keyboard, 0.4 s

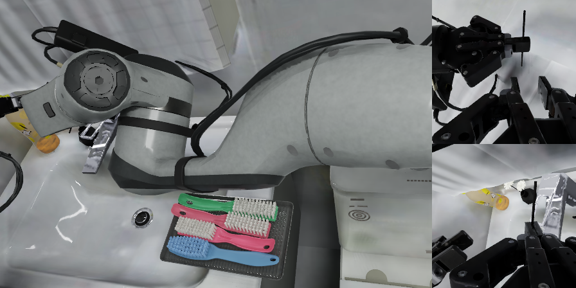R -405 413 519, -58 55 60, 69 72 1, 2. L -473 361 504, 84 31 45, -54 52 66, 26. Camera 715, -23 74 63, 96 29 0

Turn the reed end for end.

R> i25 q24 l25 x2 L> a1 r5 w4 k1 e1 j1 x1
